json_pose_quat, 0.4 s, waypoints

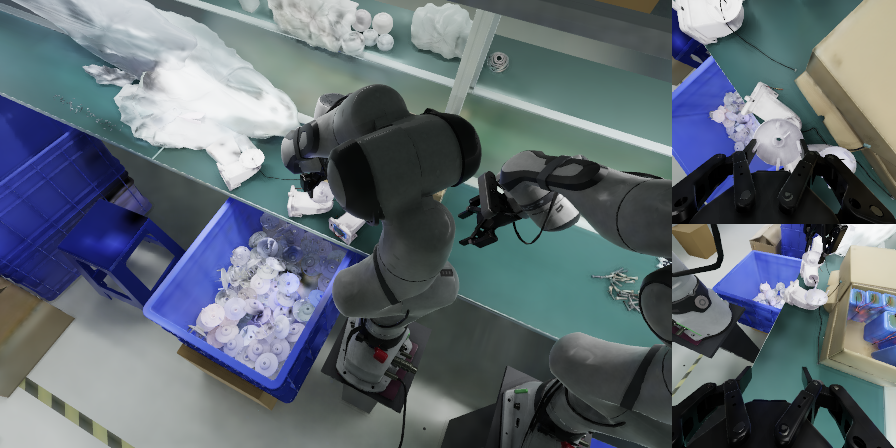R 320 129 577, -19 51 -84, 94 35 0, 80. L 287 549 539, -7 9 -99, 82 -57 -11, 72. Camera -329 188 1528, 46 23 -86, 45 -89 0
{"right": {"position": [0.320, 0.129, 0.577], "rotation": [0.236, -0.546, -0.787, -0.163], "gripper": 0.080}, "left": {"position": [0.287, 0.549, 0.539], "rotation": [0.056, -0.885, -0.463, 0.008], "gripper": 0.072}}

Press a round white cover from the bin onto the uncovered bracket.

{"right": {"position": [0.319, 0.130, 0.577], "rotation": [0.239, -0.547, -0.785, -0.165]}, "left": {"position": [0.302, 0.548, 0.518], "rotation": [0.049, -0.883, -0.467, -0.006], "gripper": 0.031}}
